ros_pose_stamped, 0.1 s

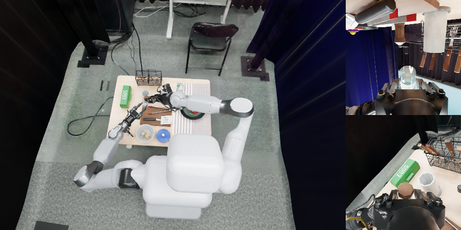R 517 225 223, 28 73 -63, 64 -63 -45, 39. L 495 246 173, 76 -63 17, 64 77 0, 38. Camera -21 28 1351, 35 1 -94, 5 -100 1
right_pose: {position: {x: 0.5172, y: 0.2253, z: 0.2229}, orientation: {x: -0.862, y: -0.266, z: -0.265, w: 0.340}}
right_gripper: {position: 0.0395}
left_pose: {position: {x: 0.4953, y: 0.2463, z: 0.1730}, orientation: {x: 0.217, y: 0.605, z: -0.260, w: 0.721}}
left_gripper: {position: 0.0378}

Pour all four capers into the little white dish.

right_pose: {position: {x: 0.5169, y: 0.2252, z: 0.2232}, orientation: {x: -0.862, y: -0.266, z: -0.264, w: 0.340}}
right_gripper: {position: 0.0000}
left_pose: {position: {x: 0.4953, y: 0.2466, z: 0.1721}, orientation: {x: 0.219, y: 0.604, z: -0.263, w: 0.720}}
left_gripper: {position: 0.0551}
